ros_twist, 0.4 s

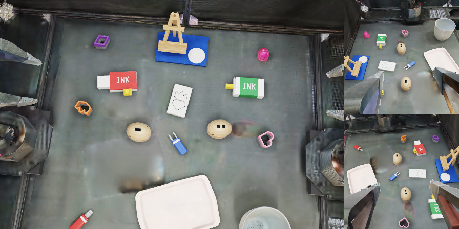R 66 -264 437, 3 87 -49, 100 -6 -4, 64. L 46 273 436, 5 -89 -45, -100 -6 1, 65. Camera -149 16 1015, 25 1 -97, 7 -100 1

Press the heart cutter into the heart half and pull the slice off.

right_twist: {linear: {x: -0.041, y: -0.013, z: 0.004}, angular: {x: 0.04, y: -0.12, z: 0.04}}
right_gripper: {position: 0.064}
left_twist: {linear: {x: 0.001, y: 0.000, z: -0.001}, angular: {x: 0.00, y: 0.00, z: 0.00}}
left_gripper: {position: 0.065}
